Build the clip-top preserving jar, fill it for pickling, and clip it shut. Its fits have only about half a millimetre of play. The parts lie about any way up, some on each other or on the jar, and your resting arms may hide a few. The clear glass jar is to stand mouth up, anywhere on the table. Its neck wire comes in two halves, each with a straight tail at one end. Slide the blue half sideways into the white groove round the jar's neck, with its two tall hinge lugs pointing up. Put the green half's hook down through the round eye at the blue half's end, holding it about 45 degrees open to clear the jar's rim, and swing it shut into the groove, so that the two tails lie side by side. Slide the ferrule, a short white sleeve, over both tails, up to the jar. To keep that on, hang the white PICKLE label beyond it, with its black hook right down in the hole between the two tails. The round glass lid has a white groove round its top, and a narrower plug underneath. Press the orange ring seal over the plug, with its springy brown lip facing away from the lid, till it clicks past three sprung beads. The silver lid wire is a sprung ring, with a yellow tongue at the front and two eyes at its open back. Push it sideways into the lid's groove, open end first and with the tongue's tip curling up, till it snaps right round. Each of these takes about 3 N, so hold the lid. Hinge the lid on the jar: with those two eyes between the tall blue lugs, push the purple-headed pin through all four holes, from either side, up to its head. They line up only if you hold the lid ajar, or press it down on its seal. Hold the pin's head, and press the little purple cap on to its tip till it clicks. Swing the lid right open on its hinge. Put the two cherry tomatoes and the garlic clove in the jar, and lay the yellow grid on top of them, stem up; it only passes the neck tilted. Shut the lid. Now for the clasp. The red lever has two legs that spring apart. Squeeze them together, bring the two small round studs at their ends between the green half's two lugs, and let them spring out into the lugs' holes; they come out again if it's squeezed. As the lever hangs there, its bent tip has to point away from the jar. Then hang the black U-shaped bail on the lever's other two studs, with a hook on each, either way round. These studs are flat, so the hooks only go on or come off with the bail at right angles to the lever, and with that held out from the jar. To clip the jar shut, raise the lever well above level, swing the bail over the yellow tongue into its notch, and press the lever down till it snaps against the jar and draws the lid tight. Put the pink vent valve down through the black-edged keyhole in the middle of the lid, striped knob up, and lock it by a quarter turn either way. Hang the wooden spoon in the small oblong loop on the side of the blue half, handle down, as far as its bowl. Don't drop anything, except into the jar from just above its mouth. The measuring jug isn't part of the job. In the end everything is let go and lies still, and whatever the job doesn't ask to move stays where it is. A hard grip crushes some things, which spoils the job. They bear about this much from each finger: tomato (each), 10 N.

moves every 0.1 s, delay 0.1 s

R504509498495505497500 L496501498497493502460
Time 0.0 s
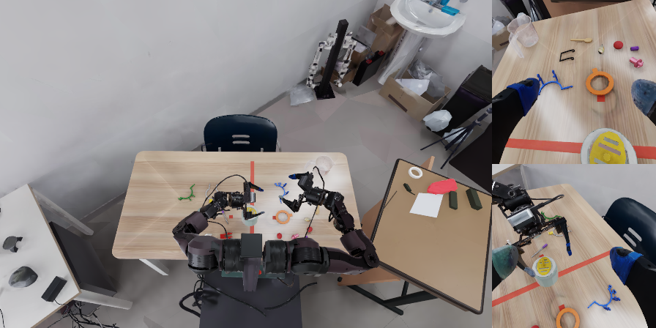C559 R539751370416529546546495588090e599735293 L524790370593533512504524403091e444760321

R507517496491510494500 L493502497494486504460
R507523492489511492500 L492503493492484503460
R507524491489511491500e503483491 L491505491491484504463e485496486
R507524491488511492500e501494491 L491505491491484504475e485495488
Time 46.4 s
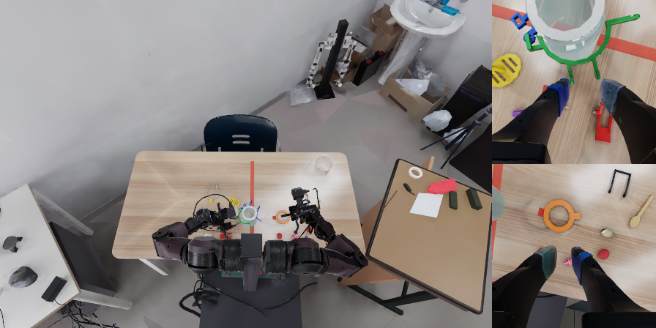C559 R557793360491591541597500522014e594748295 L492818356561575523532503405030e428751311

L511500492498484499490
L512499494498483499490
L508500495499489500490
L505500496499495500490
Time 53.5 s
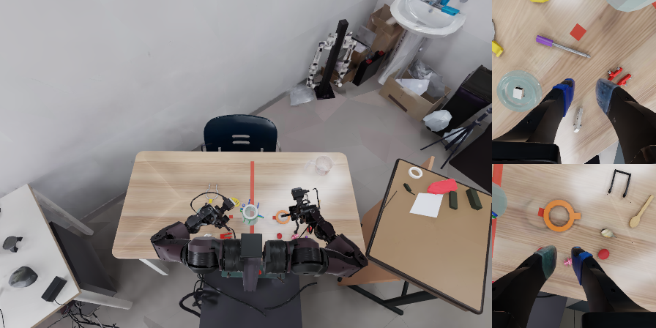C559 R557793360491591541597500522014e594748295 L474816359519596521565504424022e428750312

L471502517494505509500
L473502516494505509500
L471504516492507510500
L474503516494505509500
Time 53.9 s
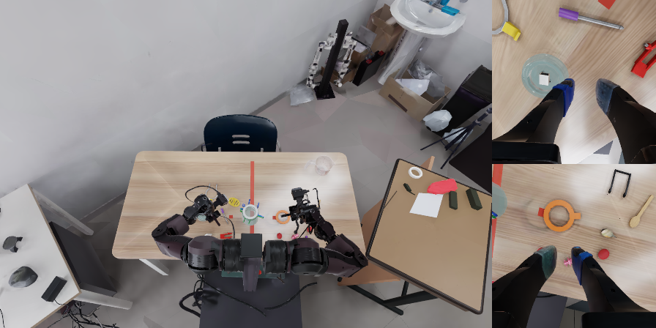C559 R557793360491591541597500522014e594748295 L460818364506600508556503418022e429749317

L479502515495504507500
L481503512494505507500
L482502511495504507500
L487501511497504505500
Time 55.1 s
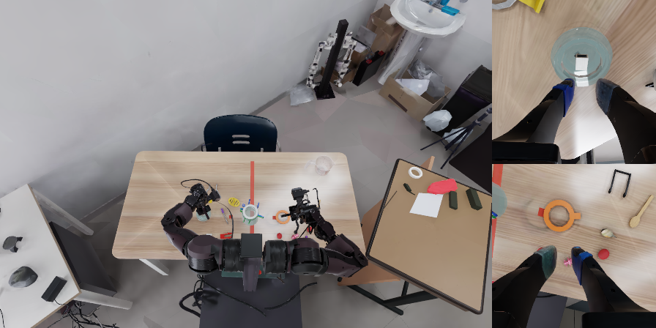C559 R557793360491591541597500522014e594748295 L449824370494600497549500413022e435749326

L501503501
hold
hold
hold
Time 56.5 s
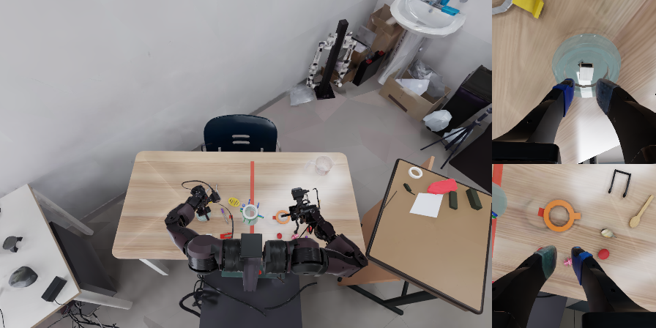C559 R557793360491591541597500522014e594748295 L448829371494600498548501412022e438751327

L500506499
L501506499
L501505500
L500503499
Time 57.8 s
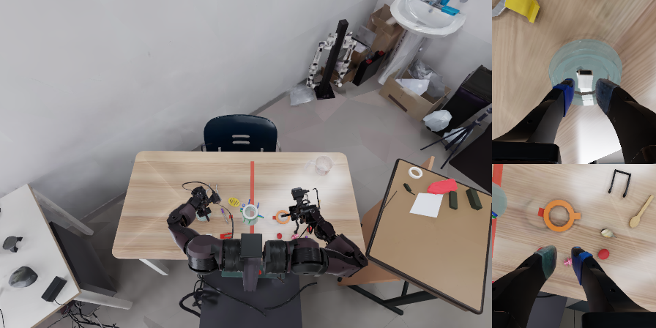C559 R557793360491591541597500522014e594748295 L448831370494600497547501412022e439751328

L500500500500500500479
L500500500500500500487
L500500500500500500487
L500500500500500500487
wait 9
L500491500
L500482500
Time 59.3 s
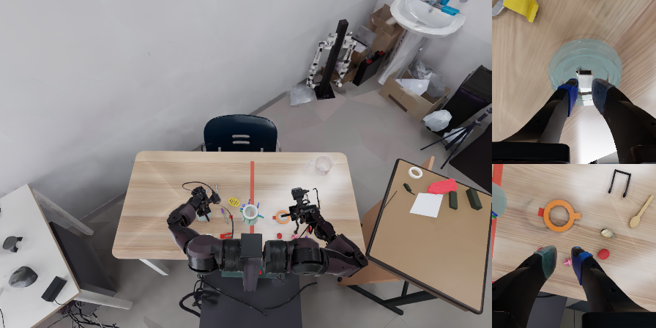C559 R557793360491591541597500522014e594748295 L449831370493600497546500411014e438751327

L502474500
L502470501
L515475497501504499490
L526482492501509498490
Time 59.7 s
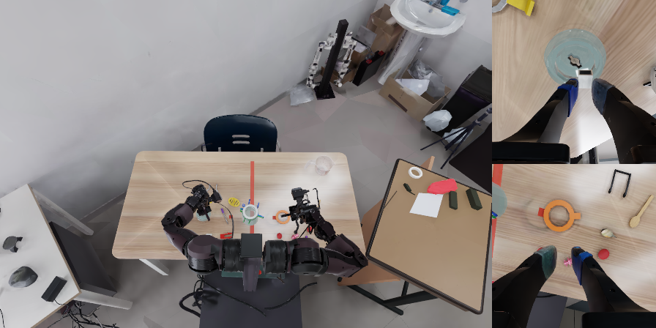C559 R557793360491591541597500522014e594748295 L451822368493600496545500411014e435749326

L529488489501511498490
L530491488500510498490
L530493485499510499490
L534493485500511498490
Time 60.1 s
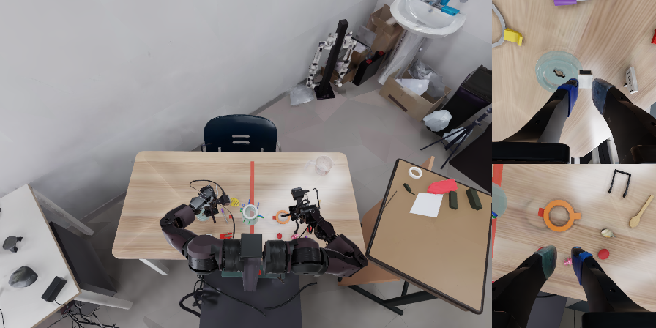C559 R557793360491591541597500522014e594748295 L462817364494600498532500405014e434748325

L537493485500512498490
L537493485499512498490
Re497505498 L537493485500511498490
Re497505498 L538493485500511498490
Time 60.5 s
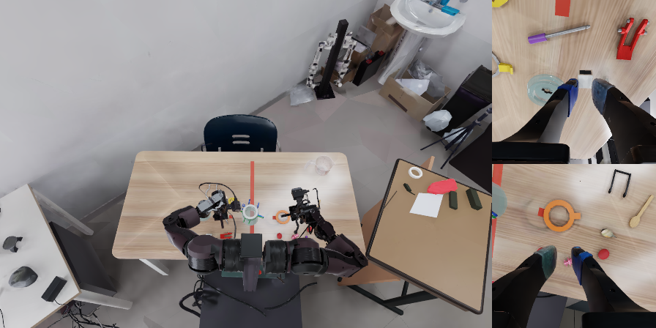C559 R557793360491591541597499523014e594748295 L476815358496600498517499402014e437750327

L537493485500512498490
L537493485500512497490
L537494486500512497490
L538496486500512498490
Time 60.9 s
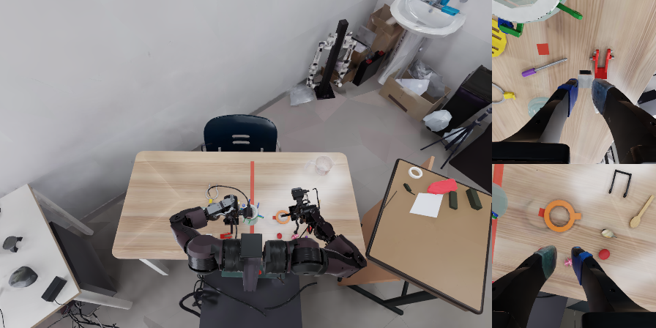C559 R557793360491591541597500522014e593749294 L489813352499600498502498400014e443753329

L536496487500511498490
L536503488500509498490
L535510489501506499490
L527511491500504500490
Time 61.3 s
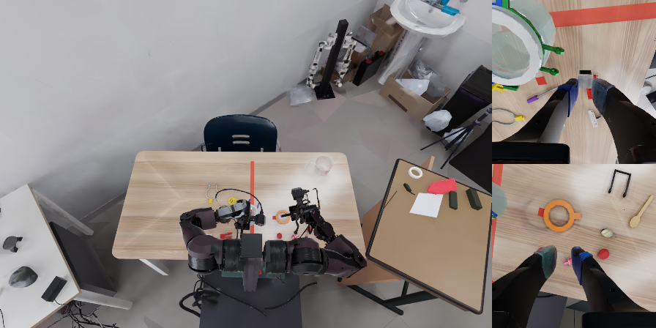C559 R557793360491591541597500522014e593749294 L502814347500600498489498401014e451756331

L527513490499504499490
L526515492500503499490
L525515491500504499490
L516508494e516511491
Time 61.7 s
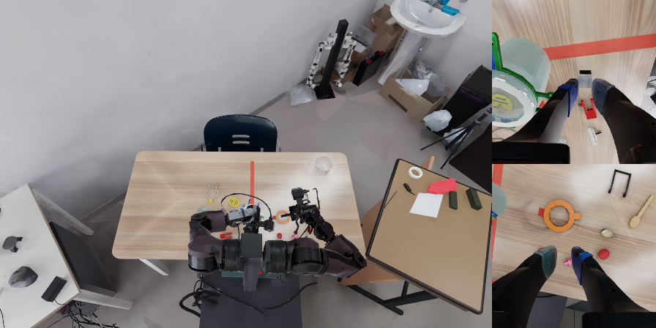C559 R557793360491591541597500522014e593749294 L511820344500600498484498401014e459760331

L513506496e513511490
L513508495499500500490
L513508494499502500490
L512506497
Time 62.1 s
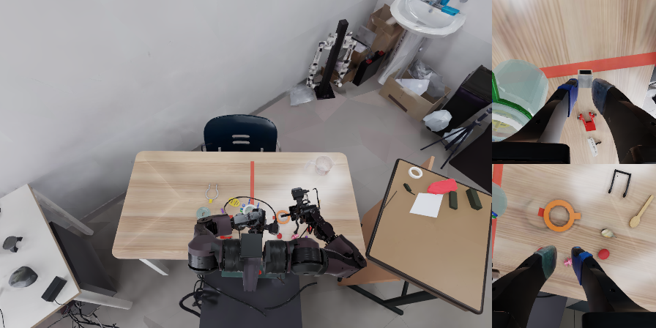C559 R557793360491591541597500522014e593749294 L516823342500600498483498402014e464763329

L509505497
L508504498500501499490
L507504498e507505493
L507504498e508506493
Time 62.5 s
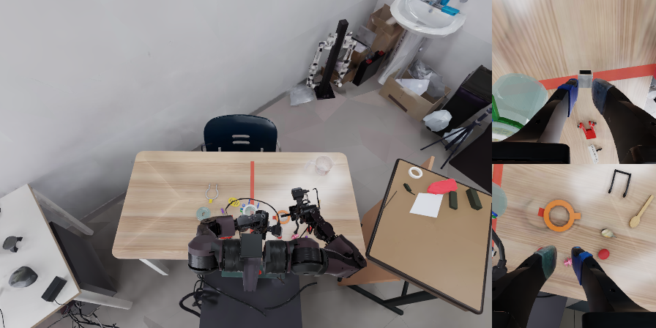C559 R557793360491591541597500522014e593749294 L519825341501600498481498402014e467764328

Re497504499 L508504497499500500490
Re497505499 L505502498
L502500501
hold
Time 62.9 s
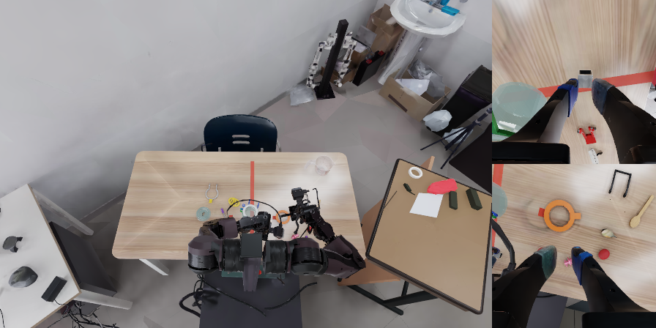C559 R557793360491591541597500522014e593750294 L520826340501600497481497402014e469765327

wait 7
L500507500501501499490
L500512500
L498514499
L499512498500501500490
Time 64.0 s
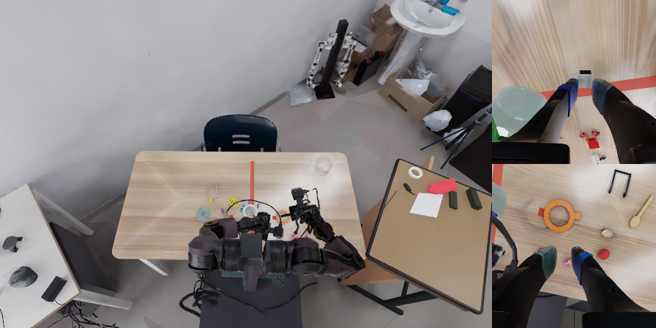C559 R557793360491591541597500522014e592750294 L520829341502600499480499402014e470765326

L500509498e502506491
L500507497e502506490
L501507496
L501507497
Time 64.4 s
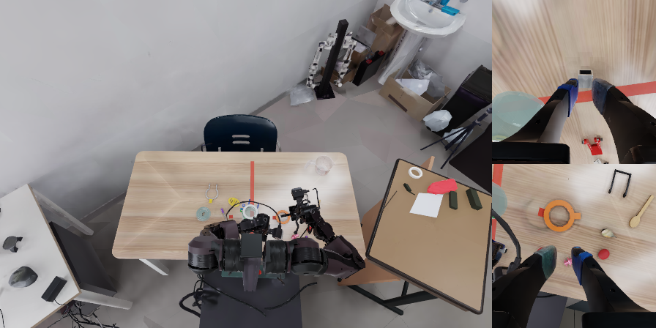C559 R557793360491591541597500522014e592750294 L520832341502600499479500402014e470767324

L501506498
L501506498
L501504498
L500502498
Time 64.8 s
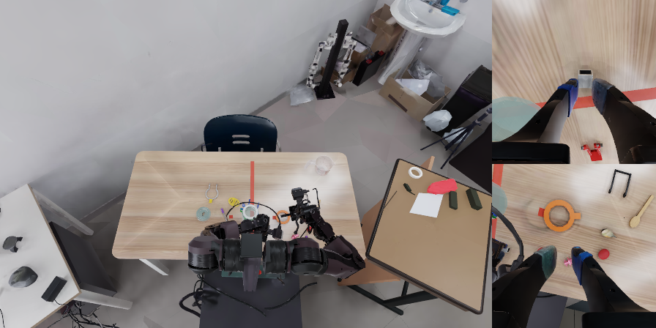C559 R557793360491591541597500522014e592750294 L520834342502600499480500402014e471767324

L500501498500501499514
L500501498500501499512
L500501498499501500509
L500500498
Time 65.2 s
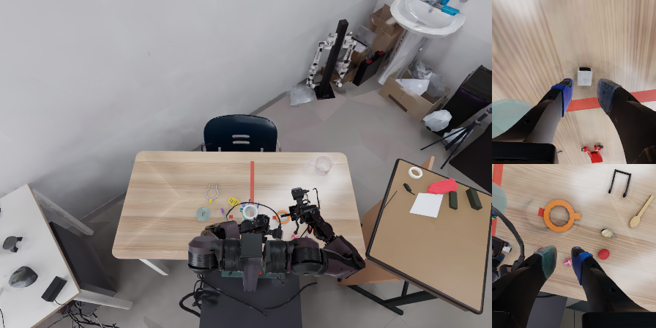C559 R557793360491591541597500522014e592750294 L520834341503600499479500402024e471767324

hold
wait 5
L500494500
L500488500
L498478501
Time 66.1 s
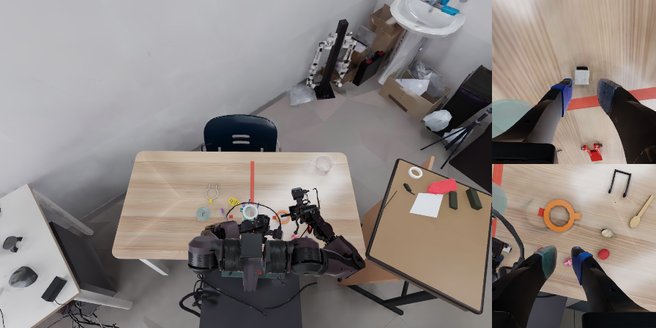C559 R557793360491591541597500522014e592750294 L521832340502600498478499403024e470767324

L494471502
L484471504502493498500
L475473505503487496500
L471480504503487497500
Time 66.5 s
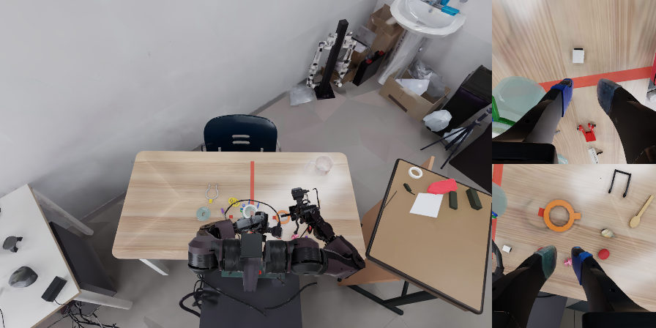C559 R557793360491591541597500522014e592750294 L516821341506600501486501401024e463766324

L469483501502488498500e465492497
L468482500502487497500e463489497
L467482503502488498500
R494506496499494500514 L466481504502487498500
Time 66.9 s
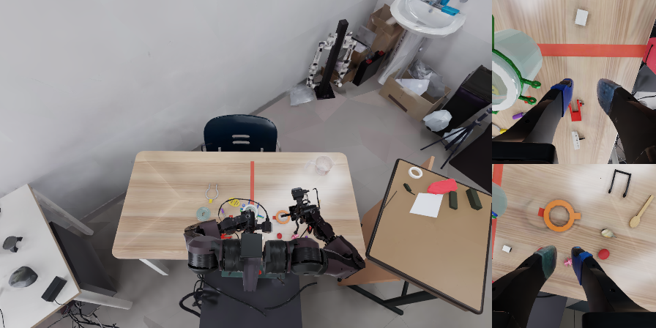C559 R557793360491591541597500522014e592750294 L506814341510599504503504400024e450763321

R488511493499488500514 L466480503503486498500
R486514491499487500508 L467482502502487498500e465479494
R487515491499488499500 L466483500502487498500e464474494
R486516491498487499500 L464480505503487498500
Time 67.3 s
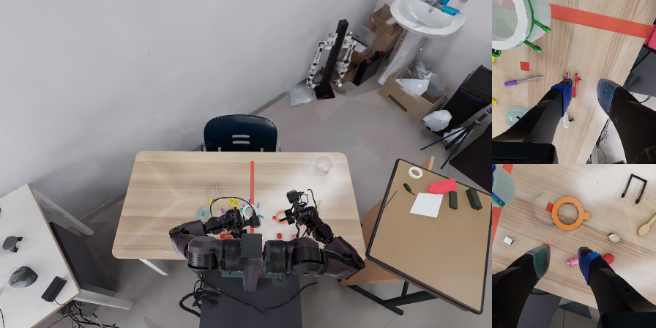C559 R552797357485591539592499539027e592751293 L494807341513599508521505402024e437757318

R486515491498487499500 L467480505503487498500
R487514492499487499500 L467480504503486498500
R486514493500487500500 L467480501503486497500e470466482
R487513493499488500500 L467482501502487498500e473464482
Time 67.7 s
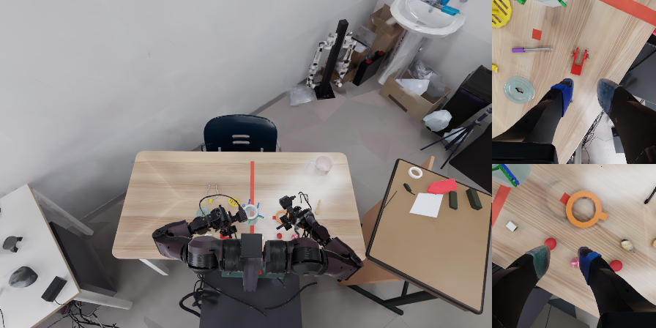C559 R547803353479592533583499556027e591752294 L483799342517598514540506408024e426746312

R486514493499487499500 L465481504503487499500
R485514494500486499500 L465479507504485498500
R486513494500487500500 L468482505503487499500
R485515492499485500500 L476490508502485499500
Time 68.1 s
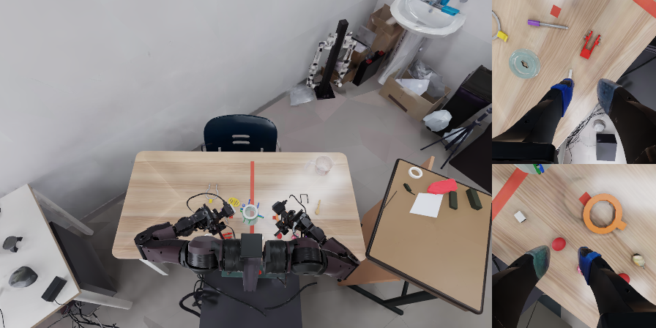C559 R541808350474593527571499570027e589754295 L471791344517596520555508417024e419735305

R483518491499482499500 L485496512503482497500
R479520489499481499500 L490500516503481496500
R479520490499481500500 L489503518503481496500
R479519489499481500500 L491503520503482495500
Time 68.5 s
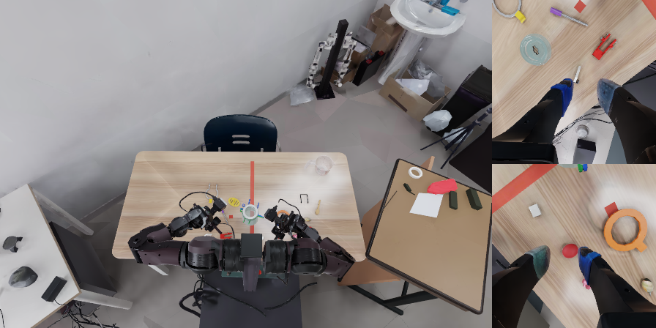C559 R534816345469593518550499587027e587757297 L467791350516594529575507434024e417730302

R481518491499482499500 L493502518503483495500
R487512494499489500500 L495501512502489497500
R489510496500491500500 L498501509501491497500
R490510496500490499500 L497501511502489497500
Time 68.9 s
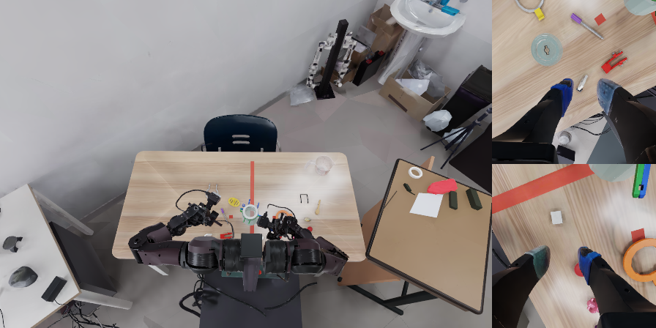C559 R529822342468594511533500595027e583760299 L464791355514593534586505449024e417731302

R489510495499490500500 L497501511502490497500
R491507498500492500500 L498501508501493498500
R495504500500495500500 L499501506501495499500
R497501501e502496509 L499501506501495498500
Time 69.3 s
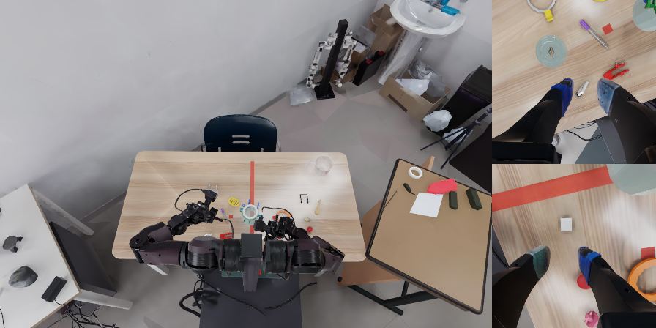C559 R525825340467594506522501598027e581761301 L463792358513592537591504458024e418732303

Re504495508 L498500508501494498500
R502500502 L497501509502492498500
R503500502 L498500509502492498500
R502500501 L498501508501493498500
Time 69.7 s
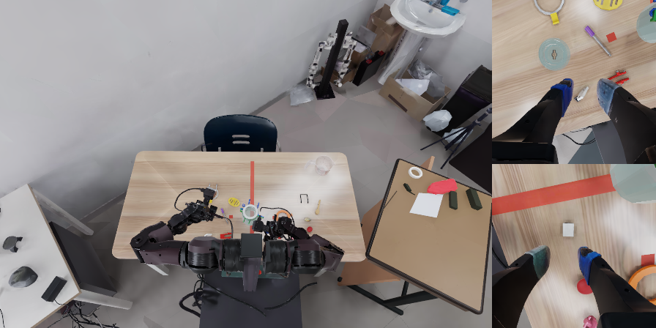C559 R524825340466594506520501598027e582761303 L462792361511591540594503467024e418733303

R502500501 L499500506501495498500
L500500504
Re503497504
Re503497504
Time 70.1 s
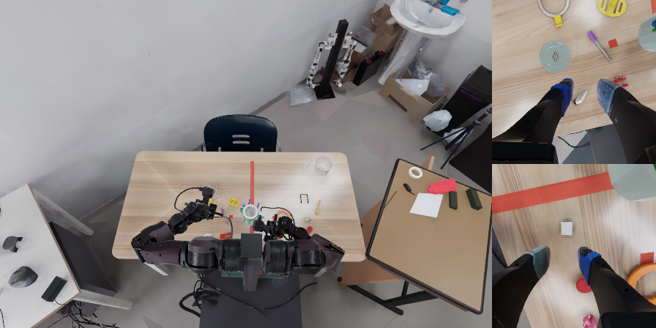C559 R525825340466594506521501598027e582761303 L462792362511591541596502471024e418734304

hold
hold
hold
hold
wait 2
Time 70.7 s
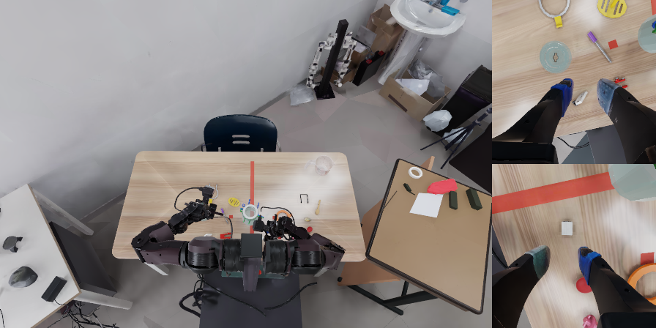C559 R525825340466594506521501598027e582760304 L462792362511591541596501471024e418734304

hold
R498508500500501499500
R497515501
R496512500500500499500
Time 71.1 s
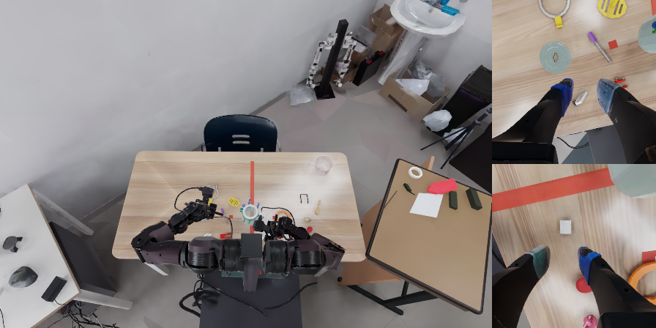C559 R525828340468594507522501597027e582761304 L462792362511591541596501471024e418734304

R495510499499500499500
R495511500500501499500
R495511501
R495508500500500499500
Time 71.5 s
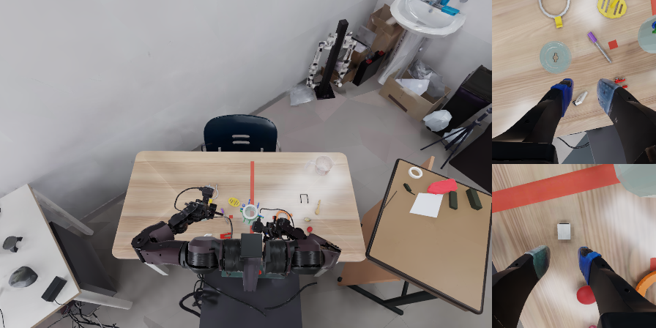C559 R524832341469595507524501597027e579762304 L462792362511591541596501471024e418734304

R495507499
R494507500
R496507501
R495507501e497501506
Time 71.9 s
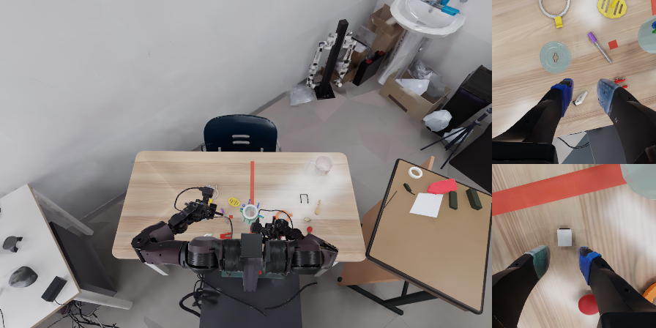C559 R524835340470595506524501597027e578763305 L462792362511591541596501471024e418734304

R496504501e498500506
R497501501
R498500500500500500472
R498500500500500500472
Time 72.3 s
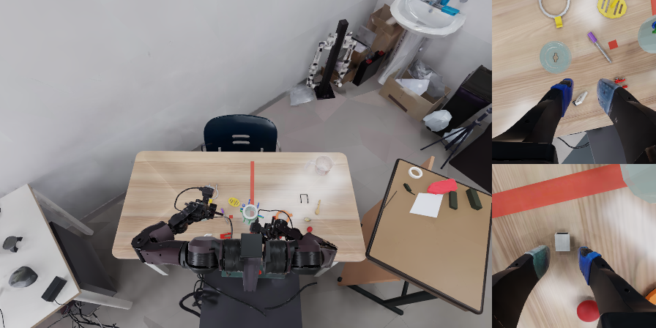C559 R523836341470595506523501597015e577763306 L462792362511591541596501471024e418734304

R498500500500500500485
R497500499500500501487
R498500499500500501487
R499500499500500500487
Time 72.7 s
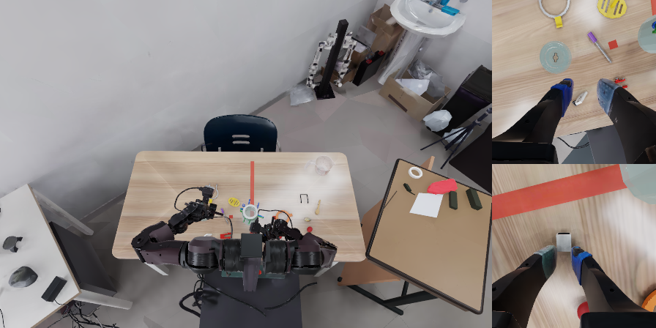C559 R523835341469595507524501597013e577763306 L462792362511591541596501471024e418734304

hold
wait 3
R503485503
R506471505
R505476505
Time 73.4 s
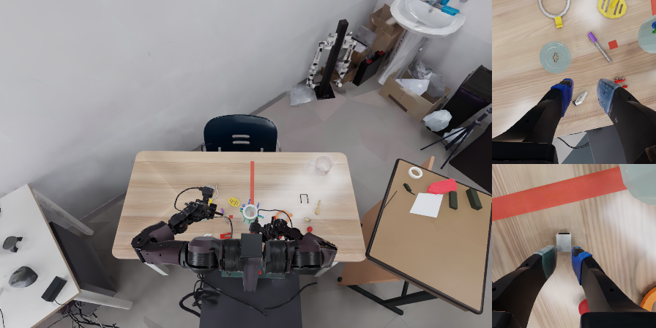C559 R523831341470595506524502597013e578763306 L462792362511591541596501471024e418734304

R510480516501503501490
R514480523500506501490
R515480527502507501490
R513484524502506501490
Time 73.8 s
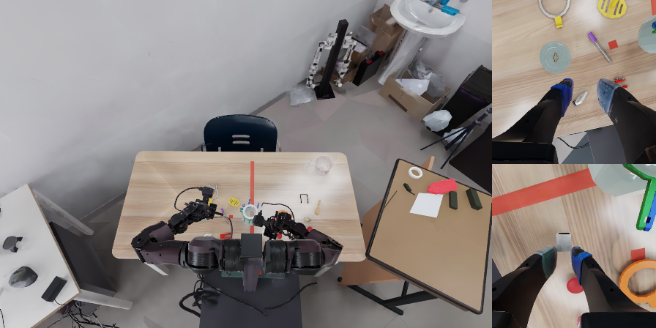C559 R527824348469595509530501595013e581760308 L462792362511591541596501471024e418734304

R511488519500504501490
R511490519501504500490
R510492517501504500490
R509494512500503500490
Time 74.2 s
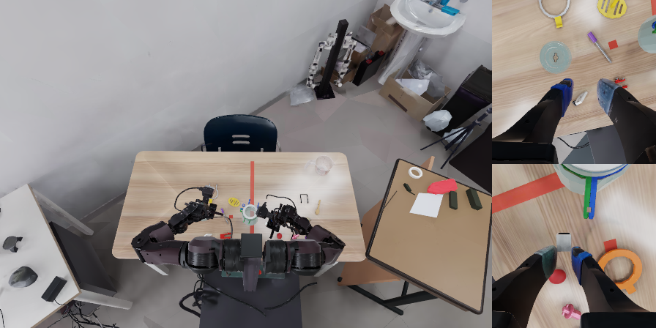C559 R529820354468594511535501594013e582758310 L462792362511591541596501471024e418734304

R508495510500503500490e505493507
R507495509e505493507
R506497506
R501499504
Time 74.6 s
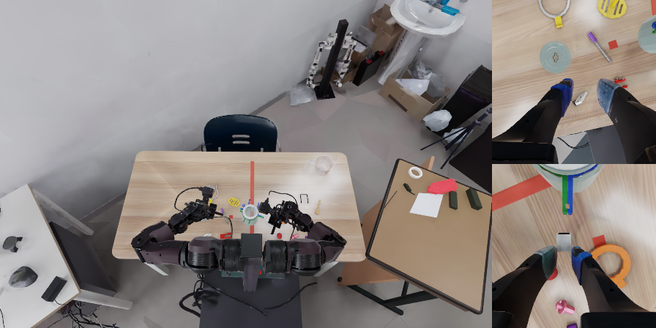C559 R531818357468594512537501593013e583757312 L462792362511591541596501471024e418735304

R497500502 Le501505497
R494500503 Le501505497
R493499503 L500502497
R497500502 L500501497
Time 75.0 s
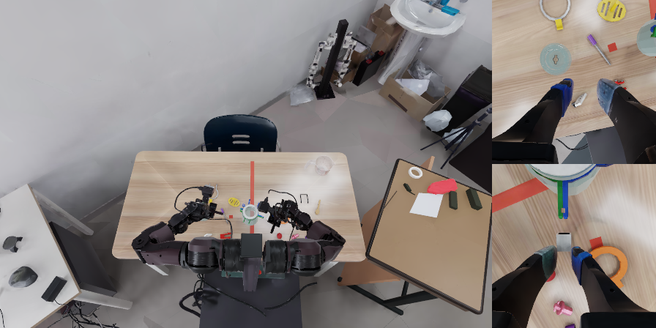C559 R530818358468594512537501593013e582757313 L462792362511590541596501472024e418735303

L499499500
hold
hold
hold
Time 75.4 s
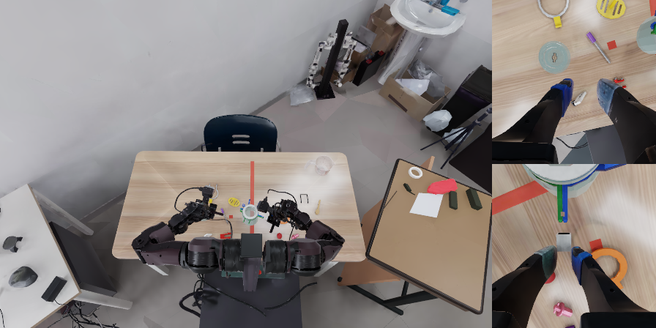C559 R530818358468594512537501593013e582757313 L462792362511591541596501472024e418736303

hold
hold
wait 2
R499500500501501502490
R499500500502501504490
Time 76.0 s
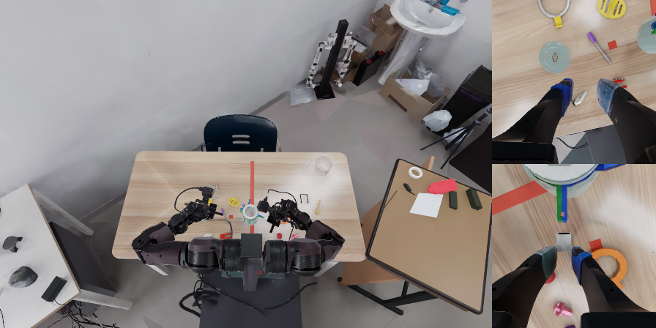C559 R529818359467594512538501593013e582757313 L462792362511590541596501472024e418736303

R498500500502500503490
R498502500
R497501501
R497500500
